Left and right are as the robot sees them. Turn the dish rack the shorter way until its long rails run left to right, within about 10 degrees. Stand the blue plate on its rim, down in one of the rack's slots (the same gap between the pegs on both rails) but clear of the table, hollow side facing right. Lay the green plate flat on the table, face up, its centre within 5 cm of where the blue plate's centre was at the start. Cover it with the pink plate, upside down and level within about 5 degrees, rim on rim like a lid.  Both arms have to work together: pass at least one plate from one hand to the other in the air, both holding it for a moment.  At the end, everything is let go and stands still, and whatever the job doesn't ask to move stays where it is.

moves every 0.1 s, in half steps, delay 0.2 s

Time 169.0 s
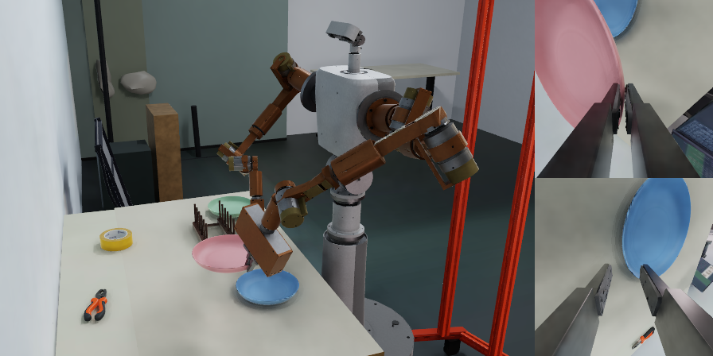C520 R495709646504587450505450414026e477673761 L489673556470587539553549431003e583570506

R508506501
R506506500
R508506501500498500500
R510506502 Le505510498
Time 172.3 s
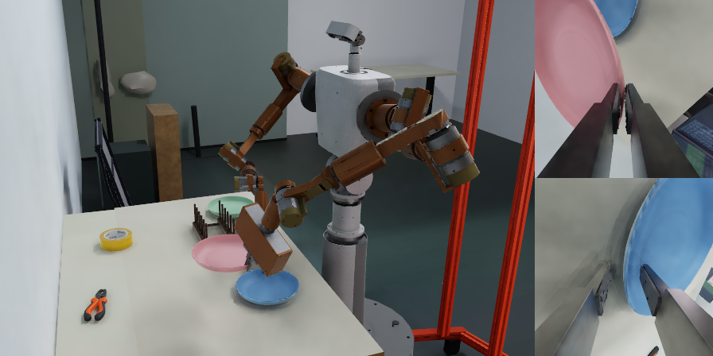C520 R499724639505586450506450414026e478672757 L489673556470587539553549431003e584571506

hold
hold
hold
hold
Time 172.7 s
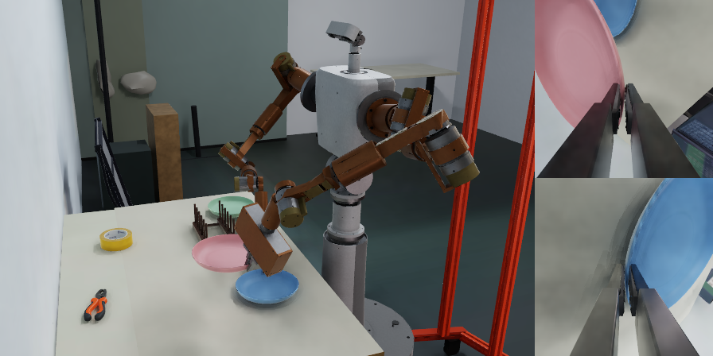C520 R499724639505587450507450414003e478672757 L489673556470587539553549431003e584571506

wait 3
R497488501499504497498
R498476506498508495498
R495450513495516492498
R491430518494522487498
R487420523492526482498
R487418529490528479498
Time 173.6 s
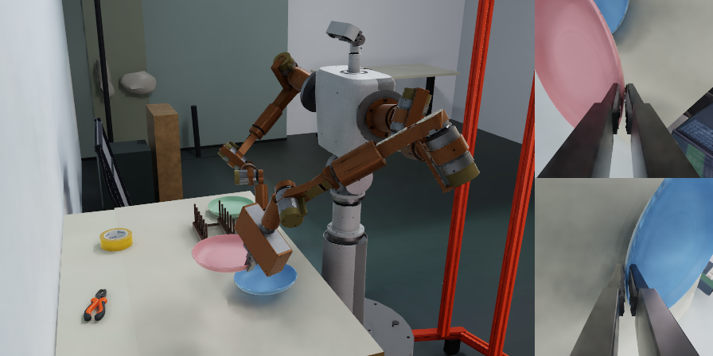C520 R499716640505585448497448415003e477673759 L489673556470587539553549431003e584571506

R485430535491528478498e487508536
R484442537492528476498e487510540
R481450540492526476498
R481454540492526476498
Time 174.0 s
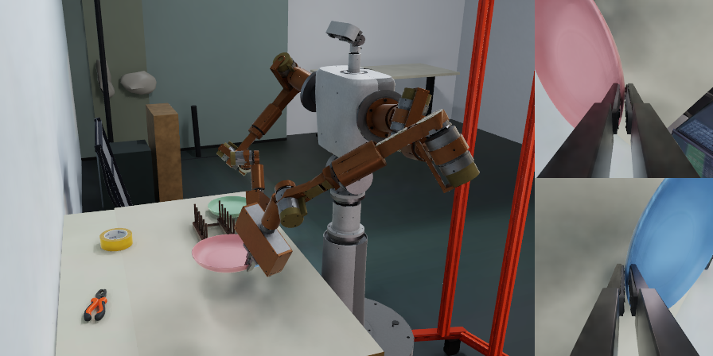C520 R496700646506581441471445422003e476675765 L489673556470587539553549431003e584571506

R481456540490526475498
R483456541490526475498
R482458543493528474498
R483456541492526476498
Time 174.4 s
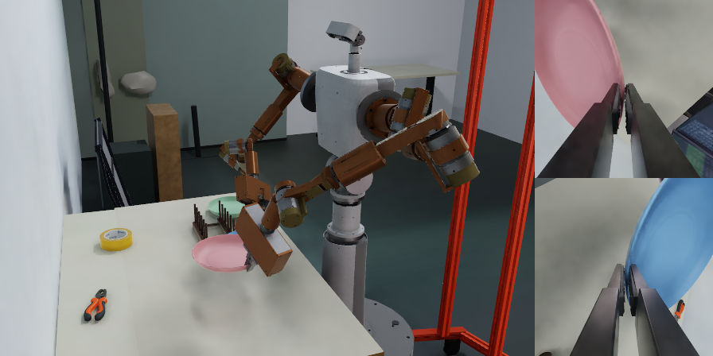C520 R492690655509575434447448433003e478678774 L489673556470587539553549431003e584571506

R483454541492526476498
R483454541490526475498
R483456541490526475498
R482458543493528474498
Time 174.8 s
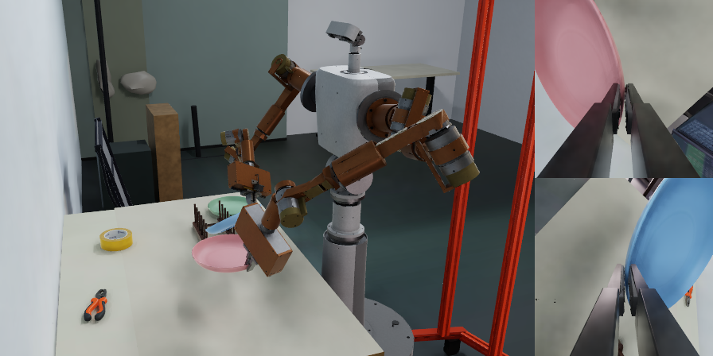C520 R489680663508569428425456450003e482682781 L489673556470587539553549431003e584571506

R482458543493526474498
R483458541490526475498
R482464543491524473498
R482472544491522471498
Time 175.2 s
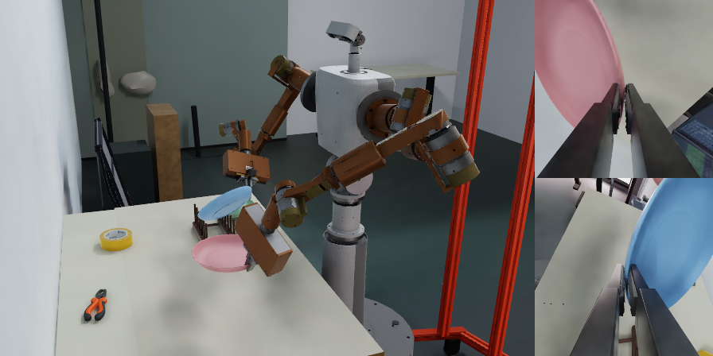C520 R485671672506563422410470469003e488685787 L489673556470587539553549431003e584571506

R480480548492520469498
R480486550492520469498
R479488552490520469498
R479488552490518469498
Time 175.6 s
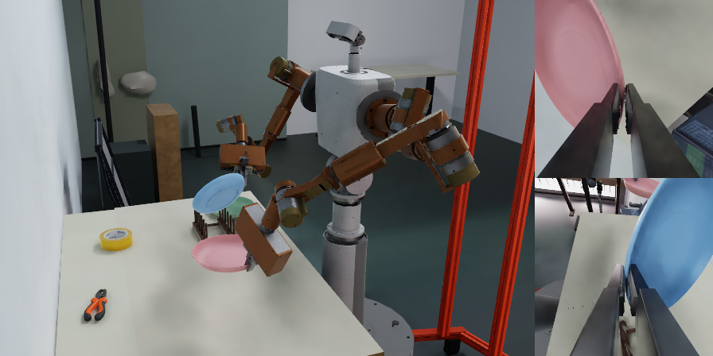C520 R481665681506556417402490486003e496688793 L489673556470587539553549431003e584571506

R479490552490518469498
R480488550490518469498
R480488550491518467498
R480488550491518467498
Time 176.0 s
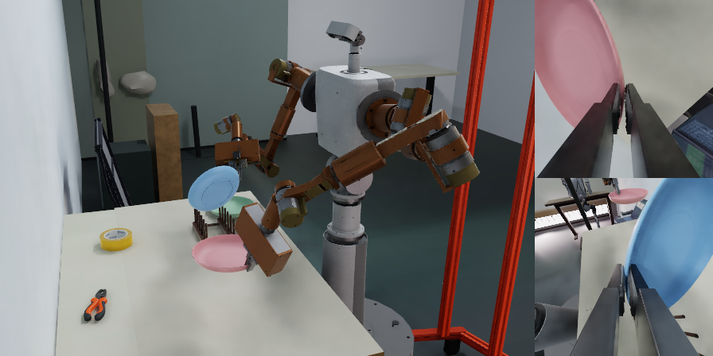C520 R476662692506548413401513500003e504690801 L489673556470587539553549431003e584571506

R479490552492518469498
R479490552492518469498
R480494550491516467498
R480496548489514466498
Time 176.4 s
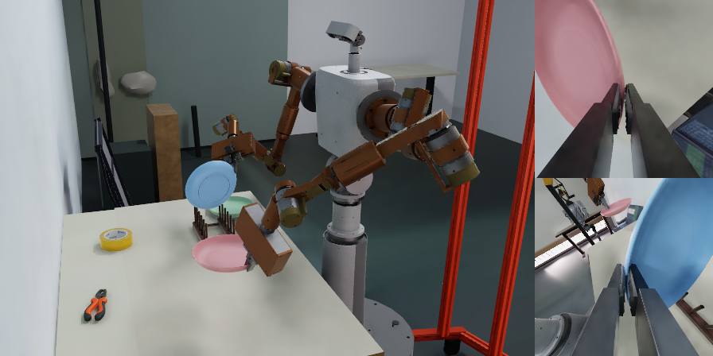C520 R472660703505541409407536512003e512691806 L489673556470587539553549431003e584571506

R482498544490512469498
R486500538493510474498e520498527
R489500530495508479498e514498524
R494502517498504489498
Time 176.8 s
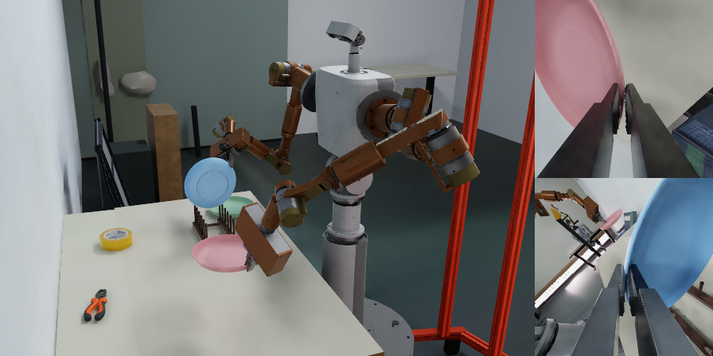C520 R468658713504533406420557517003e519691810 L489673556470587539553549431003e584571506

R493500512497504490498
R492500516497504490498
R494500517497504490498
R495500513497502490498
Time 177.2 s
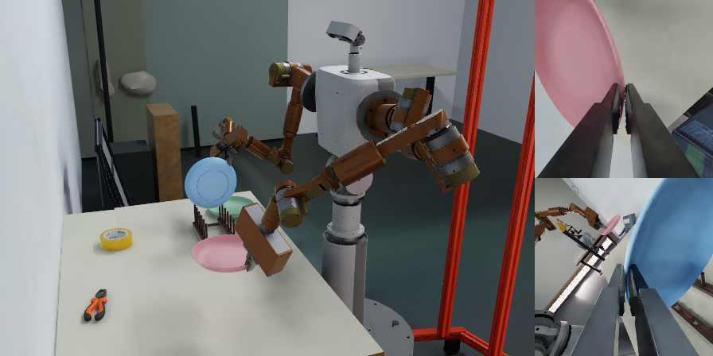C520 R466658716504531405427565518003e521691813 L489673556470587539553549431003e584571506

R497500509498502493498
R497500508498502495498
R497500508498502493498
R497500509498502493498
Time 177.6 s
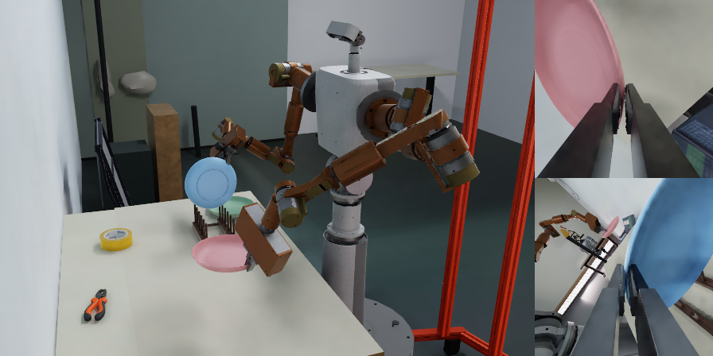C520 R465658719503529404431570519003e522691814 L489673556470587539553549431003e584571506

R497500509498502495498e503498516
R498500506e502498513
hold
hold
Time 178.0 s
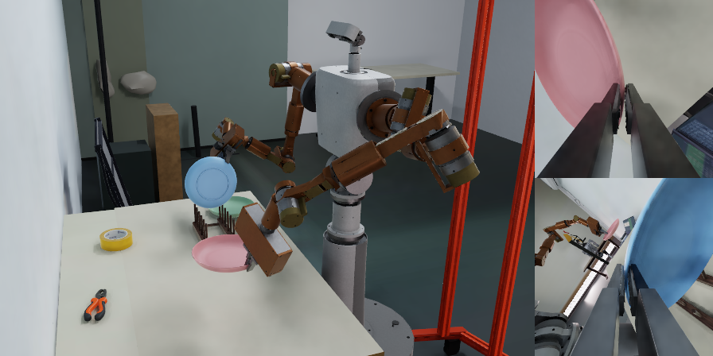C520 R464658721503527404434573518003e523690815 L489673556470587539553549431003e584571506

hold
R499524504499498497498
R495546509
R494562511499498497498
R497562509
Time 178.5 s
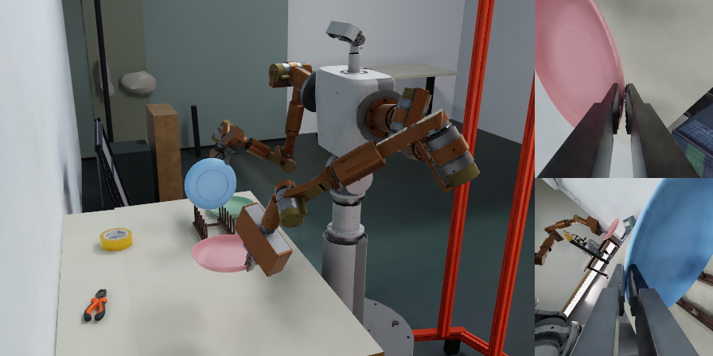C520 R464660721504526404434573518003e524690816 L489673556470587539553549431003e584571506

R497554509
R498542506
R499536502
R502530501
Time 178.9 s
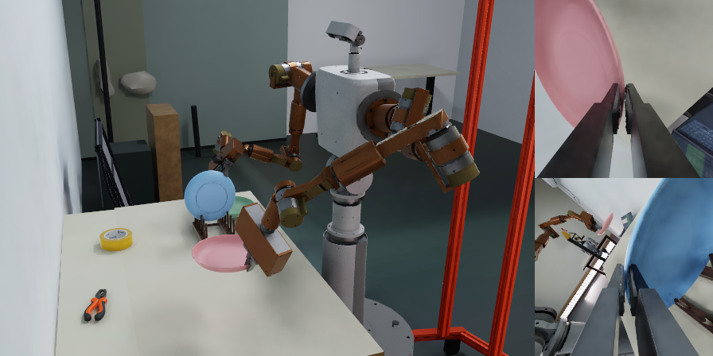C520 R462673724505526404435574517003e531690818 L489673556470587539553549431003e584571506

R501524503
R499518502
R500512500
R500510500
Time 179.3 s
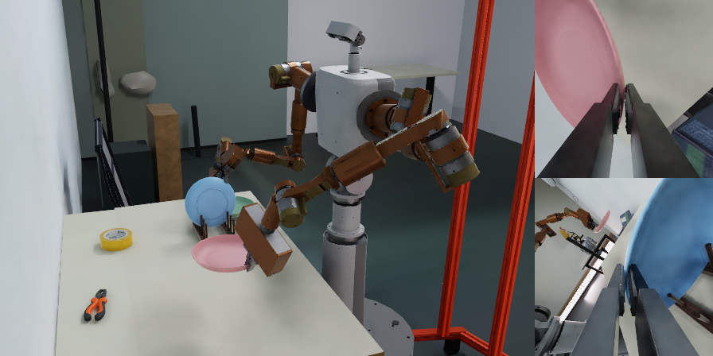C520 R462679724505526404435574517003e534689818 L489673556470587539553549431003e584571506

R500510500
R500512500
R500512500
R500510500
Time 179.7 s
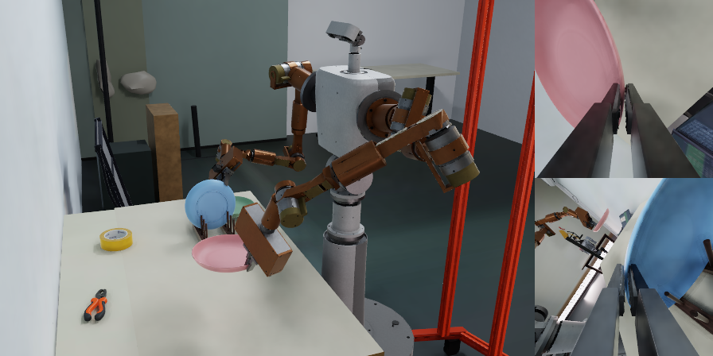C520 R462681724505526404435574517003e535689818 L489673556470587539553549431003e584571506

R500506500
hold
hold
hold
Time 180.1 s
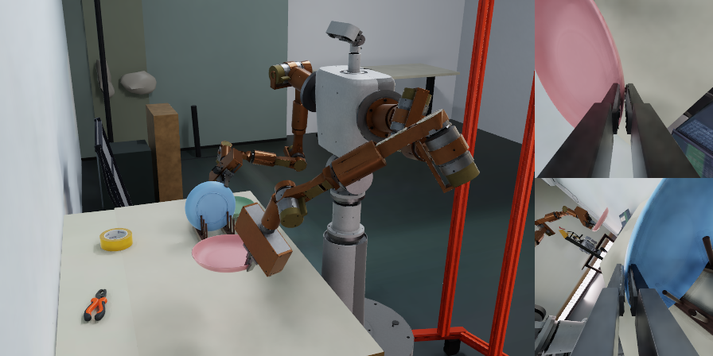C520 R462683724505526404435574517003e535689818 L489673556470587539553549431003e584571506

hold
R500500500501500498524
R500500500501500498524
R501496515500500500510
R499492532
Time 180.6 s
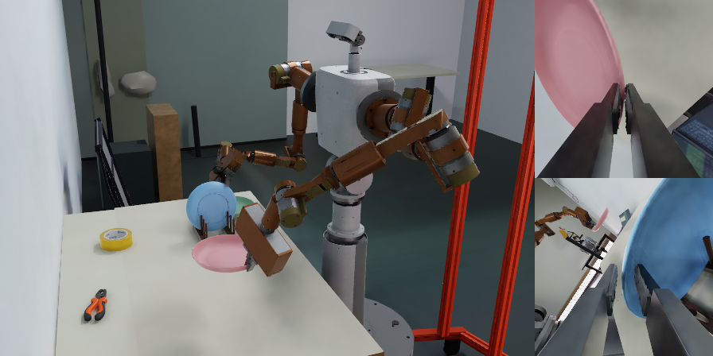C520 R462683724505526404435574517021e535689819 L489673556470587539553549431003e584571506

R496496552505502498500
R495500566510502495500
R497502548508502495500
R495506547511504493500
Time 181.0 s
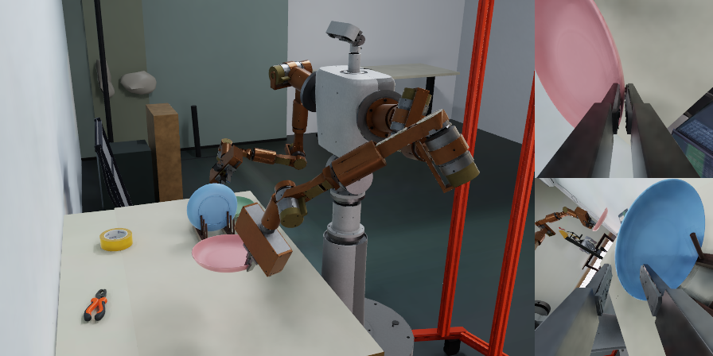C520 R462682732505528404436575519026e535688823 L489673556470587539553549431003e584571506

R494512562516504491500
R494514562518504492500
R494516562519506490500
R494520568521506489500
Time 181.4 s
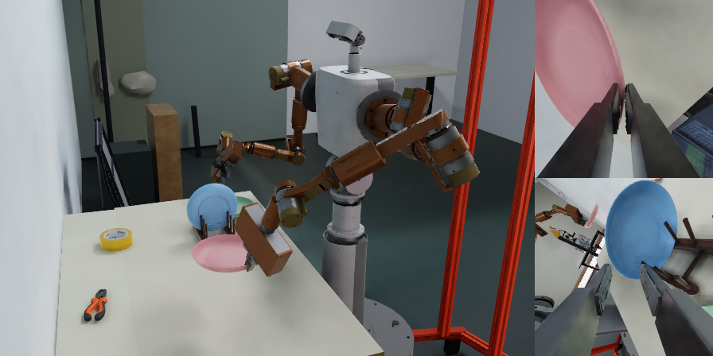C520 R461684743504536407441576527026e534686832 L489673556470587539553549431003e584571506

R494520564521506490500
R494520564521506490500
R495520566521506489500e485474558
R494518564521506490500e484474556
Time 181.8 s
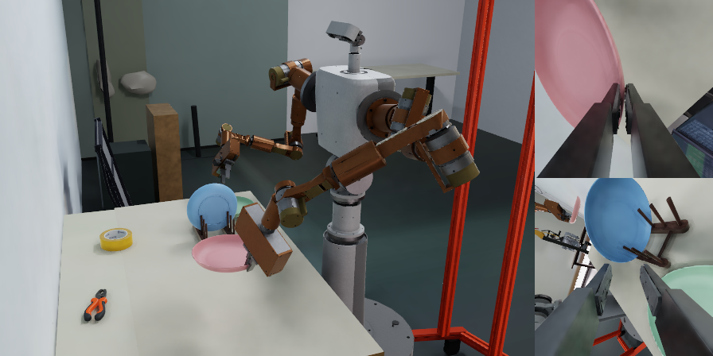C520 R460688756503549413448575541026e533682842 L489673556470587539553549431003e584571506

R494522562521506489500
R494528564524506487500
R493524559521504490500
R494528557521506490500
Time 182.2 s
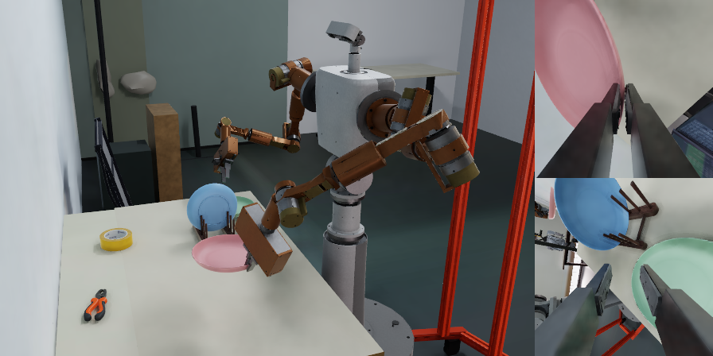C520 R459692769504562421456572554026e530677852 L489673556470587539553549431003e584571506

R495536560523508489500
R495532554521506490500
R495532554521506489500
R495534554521506489500
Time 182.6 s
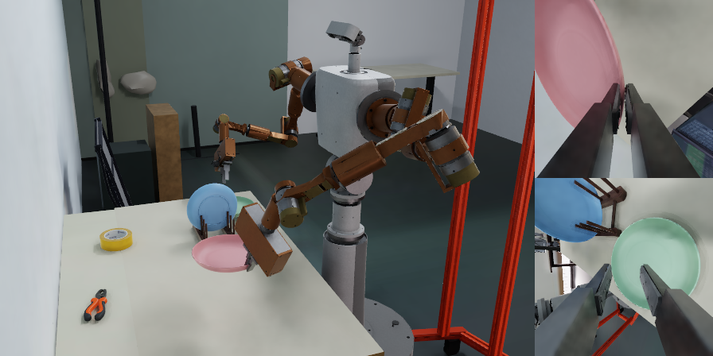C520 R458699782506573432464565567026e528673859 L489673556470587539553549431003e584571506

R495532549519504490500
R496518528511502493500
R496514522508504495500
R497516525510504495500
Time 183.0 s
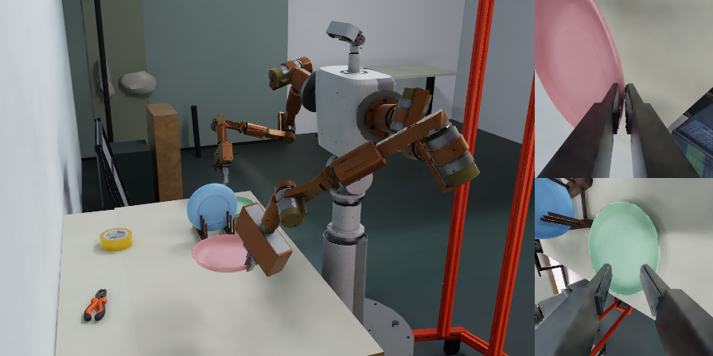C520 R457705792509581442471558576026e525670863 L489673556470587539553549431003e584571506

R497516525510504495500
R499512521508502496500
R498510516506502496500
R498508512505502498500
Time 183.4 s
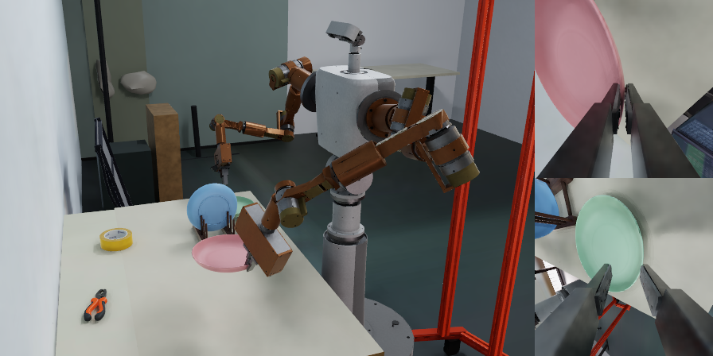C520 R456708796511584447475554580026e524669865 L489673556470587539553549431003e584571506

R498506510505502498500
R498506510
R498506510503502497500
R501506509
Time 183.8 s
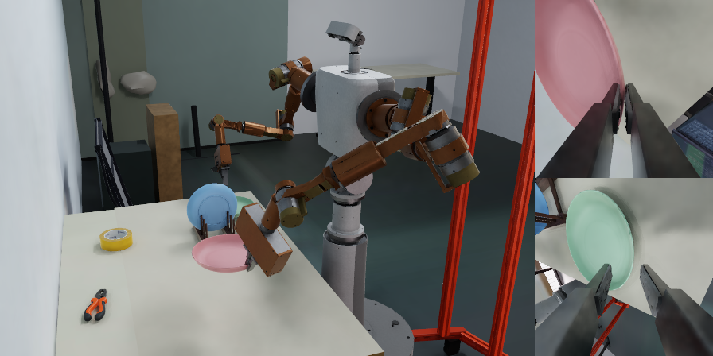C520 R456710799512586450477552582026e523668866 L489673556470587539553549431003e584571506

R500504506503500499500
R499502504
hold
hold
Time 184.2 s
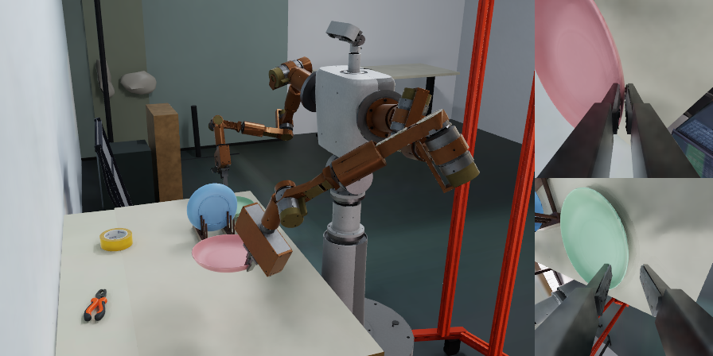C520 R456711800513586451478551583026e523668866 L489673556470587539553549431003e584571506

hold
R502512494
R504526489
R504534484
R505536481
R506530483
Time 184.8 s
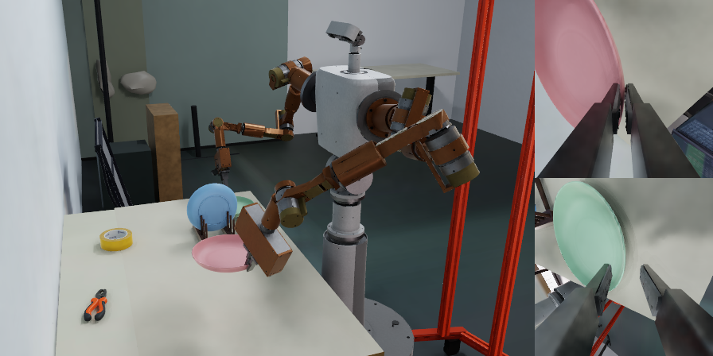C520 R457714800513587452477550584026e524668865 L489673556470587539553549431003e584571506

R505524487
R502520490
R502510494
R502508494
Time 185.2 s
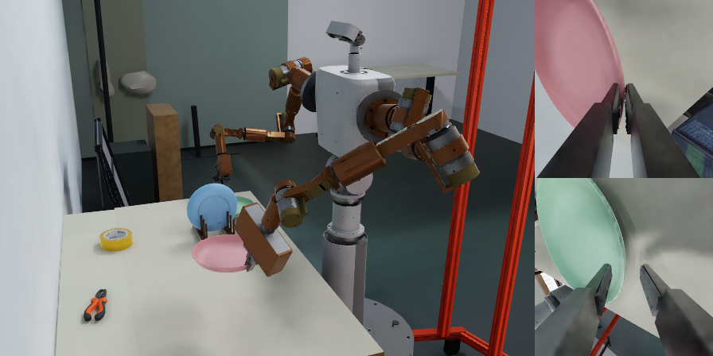C520 R458720797513587452477550584026e525670862 L489673556470587539553549431003e584571506

R500510494
R502510494
R502510494
R502510494
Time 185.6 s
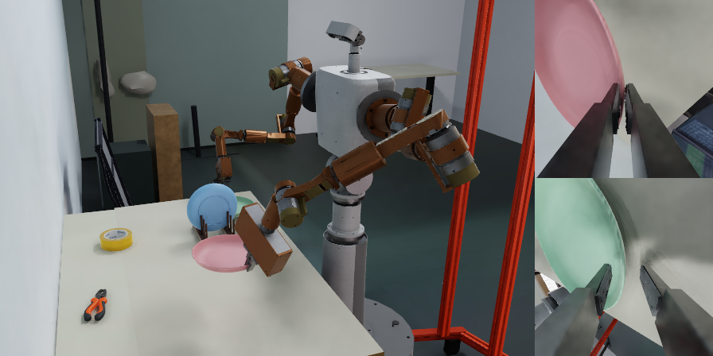C520 R458722795513587452477550584026e526671861 L489673556470587539553549431003e584571506

R502510494
R499506496
hold
hold
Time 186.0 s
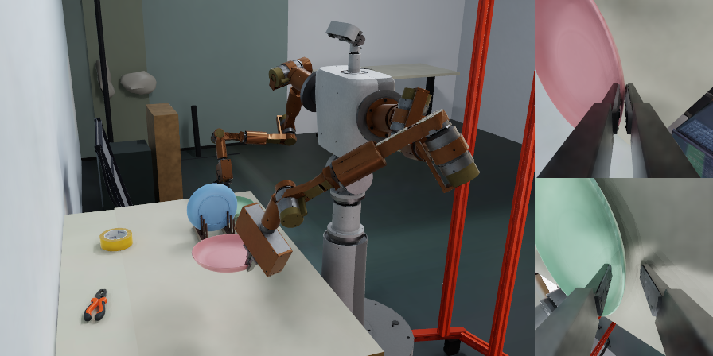C520 R458724794513587452478550584026e526672861 L489673556470587539553549431003e584571506

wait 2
R500500500500500500474
R500500500500500500474
R500500500500500500493
hold
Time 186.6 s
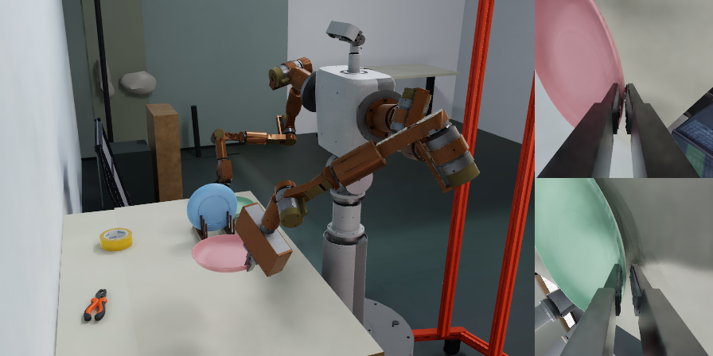C520 R458725794513587452478550584005e526672860 L489673556470587539553549431003e584571506

hold
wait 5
R498488499498500499497 L502498501503496499497
R496474499496500499497 L504498499506494496497
R494452493490500498497 L506500500512490491497
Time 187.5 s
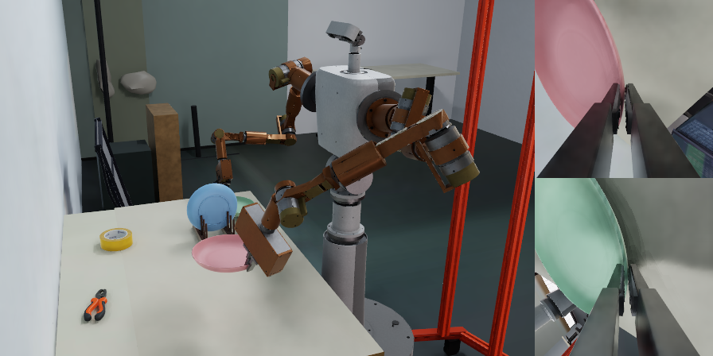C520 R458725794513587452478550584003e526672860 L489673556470587539553549431003e584571506

R490434492486502497497 L508500501515484488497
R491448495488502498497 L508500501512486491497
R485452488490500498497 L508500501512488491497
R480442478489500496497 L508500501516484491497
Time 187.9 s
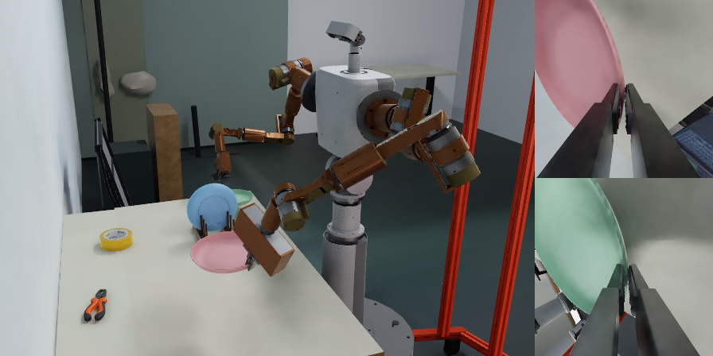C520 R457715793514582445479557580003e523672861 L490672556471585543561551440003e584572506

R475434474488500498497 L508500501517482489497
R485462484492500499497 L506500500509490493497
R480468478494500500497 L506498502509490493497
R474456467492502497497 L508498503514486490497
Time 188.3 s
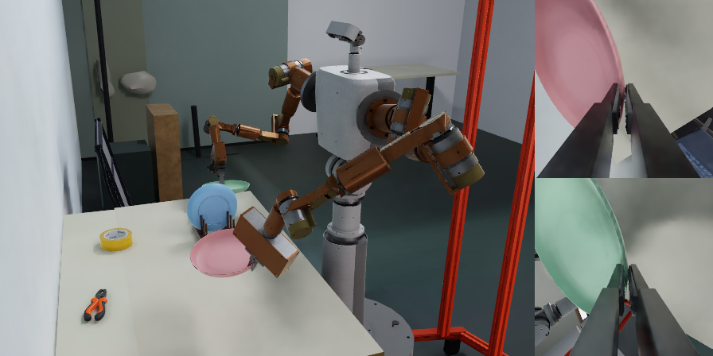C520 R453704789515578439480563575003e517672860 L492673556472583549571552452003e586573505

R468448459492502499497 L508500501517484489497
R478464473 L506500500511490493497
R478466473494500498497 L506500500511490493497
R472456466492500497497 L508498501514486490497
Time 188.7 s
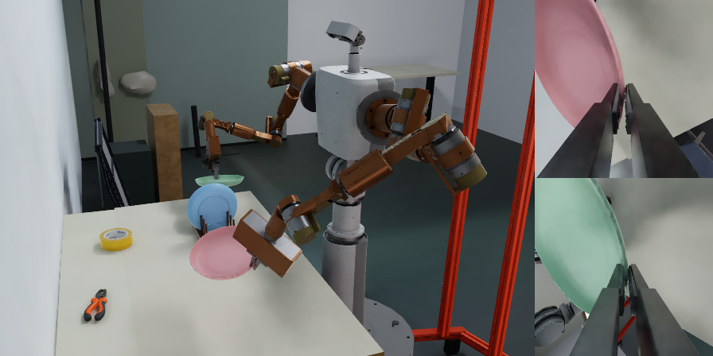C520 R448695782515575435482567572003e509673856 L493672557473580554578551463003e586573505

R465448457490502498497 L508498501515484488497
R476464472494502500497 L506500502511488493497
R479466471494500500497 L506500500511488493497
R473456463492500497497 L508498501514486490497
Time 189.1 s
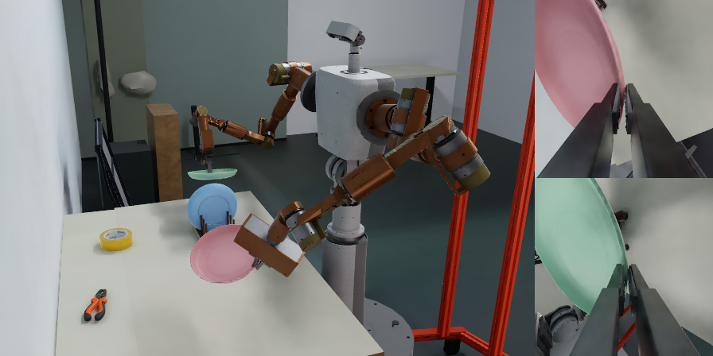C520 R443688776516571432483570569003e501674853 L494672557472577558583549474003e587574505

R467448456492502497497 L508498501515484488497
R478466473 L506500500509490493497
R487470465496500501497 L506500500512490491497
R491464450494500498497 L508498503517484489497
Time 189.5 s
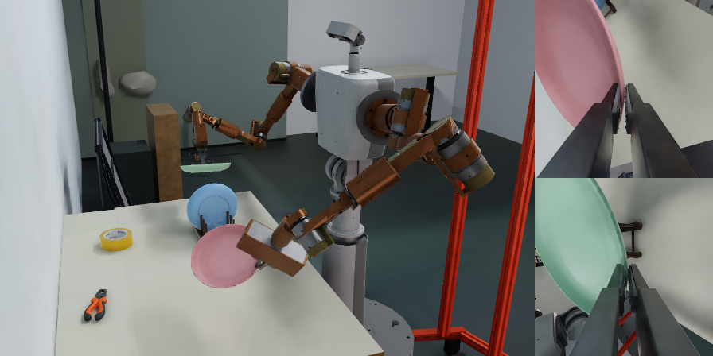C520 R437678768516567428485574566003e491674847 L496672557471573562588545488003e589575505

R490460445494500500497 L508500501517482489497
R502470441 L509500499517484489497
R515478435498502499497 L510498502517484489497
R518480432 L510498502517482489497
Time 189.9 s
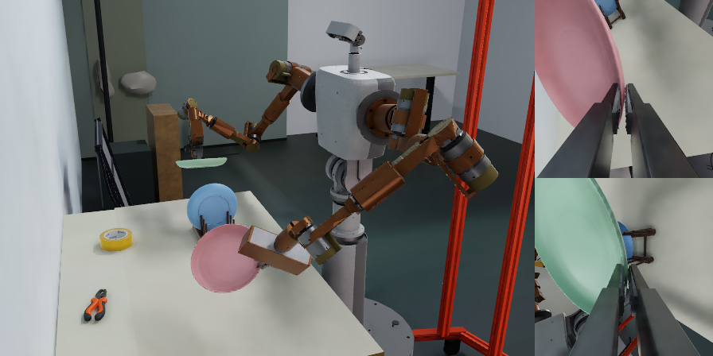C520 R435672759516565426486576564003e484675840 L497672557469568567592539502003e590575505

R522482434 L508500501517482489497
R524484434 L508500501517484489497
R526486435500502500497 L508498501515484488497
R516492457 L506498500509490493497
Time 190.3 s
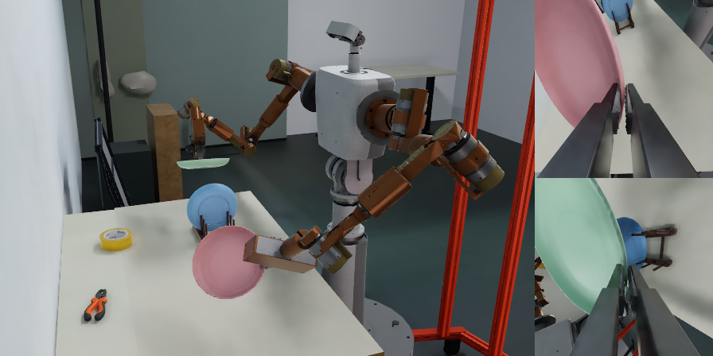C520 R439668746516565426487576564003e481677832 L499672557466562571593530518003e592576504

R520496458 L506500500511490493497
R527496444503500499497 L506500500514486490497
R532494435 L508498501517484489497
R520494458 L506498500511490493497
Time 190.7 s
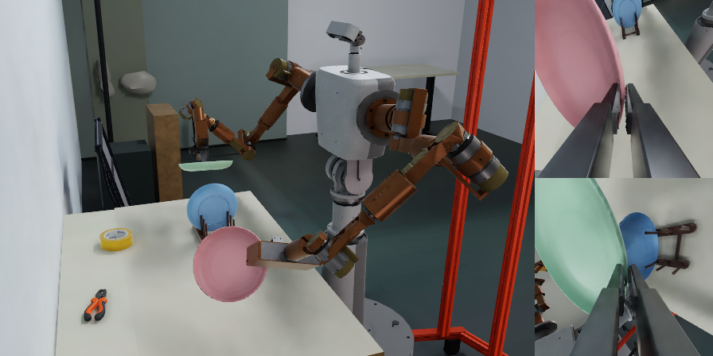C520 R444667735515566426488576564003e480679824 L500672557463558573593523529003e594577504

R521498459502500501497 L506500500511490493497
R529502445 L506500502514486490497
R536502437502500501497 L508498501515484488497
R524502458e496502475 L506498500509490493497
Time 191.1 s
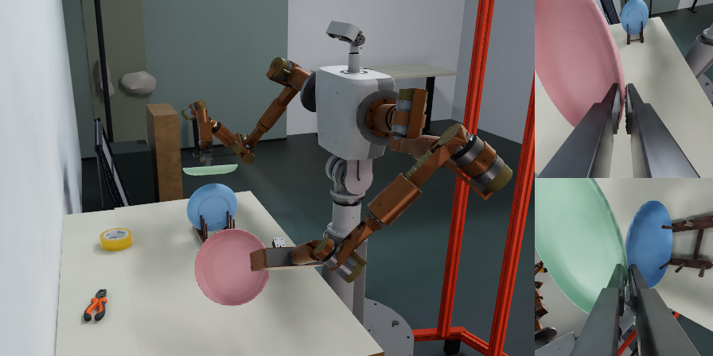C520 R448667726515567427489575566003e479680817 L501671557460554574591515538003e595578504

R524500458502502501497e494500475 L506498500512490491497
R531502445504502499497 L508498503515488488497
R536502437 L508500503515488488497
R522500457 L506500500511492493497
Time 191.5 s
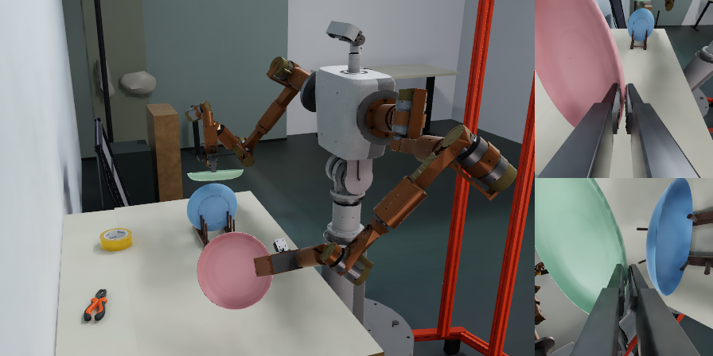C520 R455667714514568428489573567003e479681809 L503671558457549576588503548003e597578504

R524500458502500501497 L506500500512494490497
R531504445504502501497 L508498503516494487497
R536504437504500501497 L508498503516492485497
R524500458 L504500501512494490497
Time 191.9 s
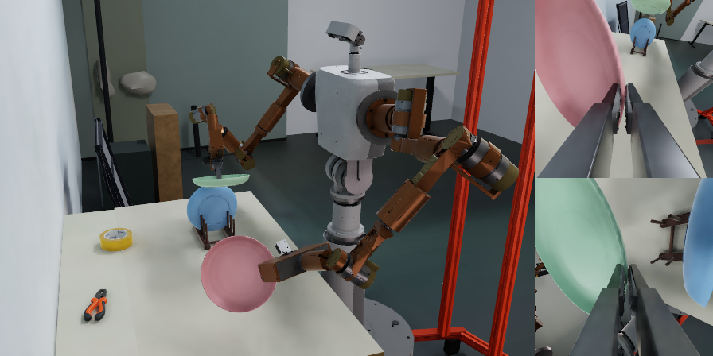C520 R460668703514570430489572569003e479682801 L505671558456545577584491553003e597579504

R524506458502500501497 L506500502512498490497
R528516446504502499497 L507498505516498485497
R535518440504500499497 L507500505517496483497
R522510463 L506500502510498491497
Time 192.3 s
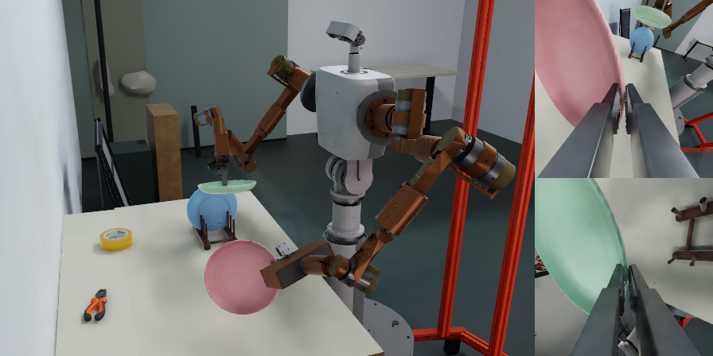C520 R466670693513572431489570571003e480682792 L506671559457541580581477554003e595579504

R521520465504502501497 L506500502512498491497
R525532454508502501497 L508500503516496485497
R532536448508500501497 L507500505517496483497e491512501
R521524465 L506498502512498490497e500512500
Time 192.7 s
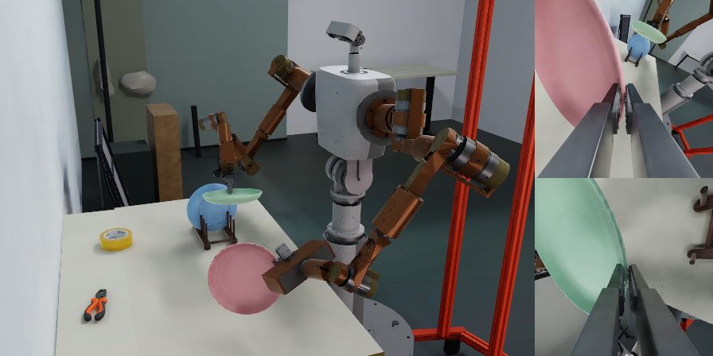C520 R470673685512573433490568573003e482682786 L507671559459537583578467553003e592579504

R519526466504500499497 L512504502513498488497
R525536456508502501497 L509502503516496485497
R531540450508502501497 L507500505517496483497
R521526465 L506500502510498489497
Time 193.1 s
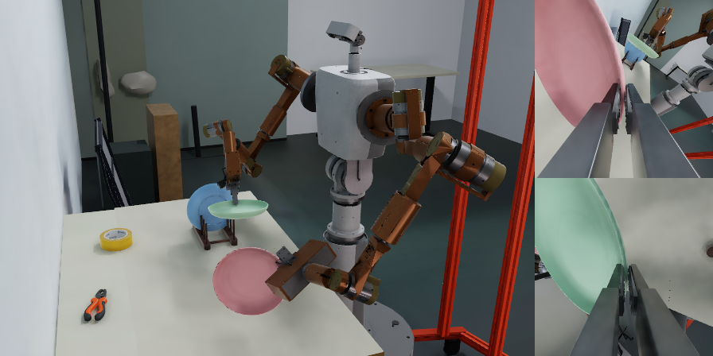C520 R476681675511577437490564577003e485683779 L509671560461532586572452550003e589581504

R519526465506500502497 L506500502512498490497
R525536456508500503497e497492473 L506498502516496485497
R531540450508500501497e496490471 L507500505517496483497
R519526466 L505500504512498490497
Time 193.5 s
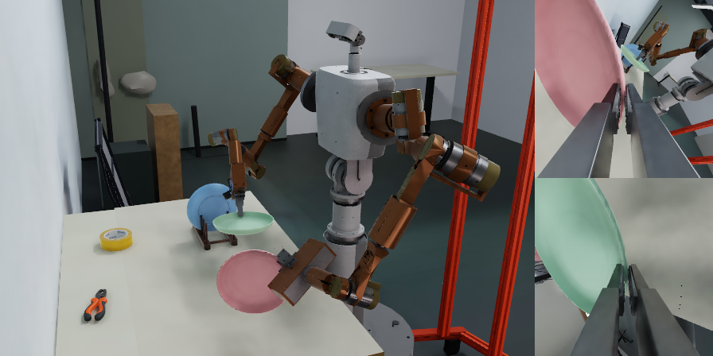C520 R479687668510580441490560579003e488683774 L510671560461527588566442547003e587582504

R519526465504500501497 L506500502512498490497
R525536456508502501497 L508500503516496485497
R531540450508502501497e494484464 L508498503517496483497
R521524465e482486480 L506500502510498489497
